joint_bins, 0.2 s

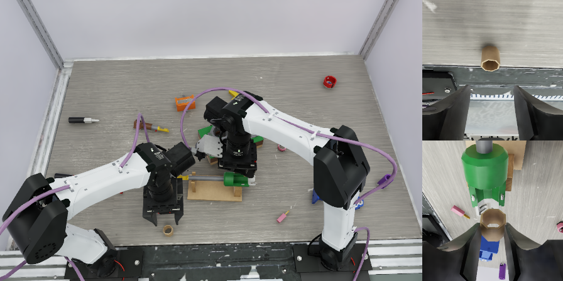R joints 45 108 91 -77 -6 -40, 220 -89 112, -13 2 -99, 99 -8 -14, 26. L joints -50 81 53 -63 2 -51, 101 136 76, -5 -1 -100, 3 -100 1, 50. Camera -182 16 959, 51 -1 -86, -3 -100 -1

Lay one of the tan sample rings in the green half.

128 128 125 131 129 128 44 127 129 124 133 128 127 142
